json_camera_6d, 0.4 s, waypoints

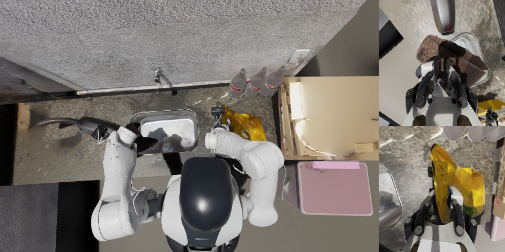R 196 -16 1266, 27 -37 89, 96 -1 -30, 28. L -341 70 1123, -32 4 95, 47 -86 19, 9. Camera 1357, -6 -19 -98
{"right": {"position": [0.196, -0.016, 1.266], "rotation": [-0.116, -0.931, -0.347, 0.955, -0.009, -0.296], "gripper": 0.028}, "left": {"position": [-0.341, 0.070, 1.123], "rotation": [-0.820, -0.509, -0.263, 0.471, -0.860, 0.194], "gripper": 0.009}}

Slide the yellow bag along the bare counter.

{"right": {"position": [0.175, -0.013, 1.273], "rotation": [-0.128, -0.929, -0.348, 0.957, -0.023, -0.290], "gripper": 0.000}, "left": {"position": [-0.351, 0.082, 1.125], "rotation": [-0.853, -0.440, -0.281, 0.394, -0.896, 0.206], "gripper": 0.000}}
